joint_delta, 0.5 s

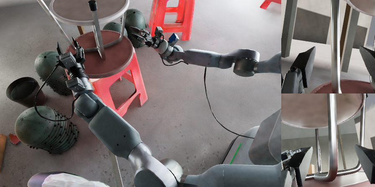R joints -19 77 -2 39 62 36 -53, 743 -73 542, 58 59 56, 74 -66 -8, 61. L joints 11 -65 4 -44 -59 -17 28, 855 208 594, 85 -41 32, -49 -85 19, 60. Camera 263 439 1029, 36 -43 -83, -77 -64 0

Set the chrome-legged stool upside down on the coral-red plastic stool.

done
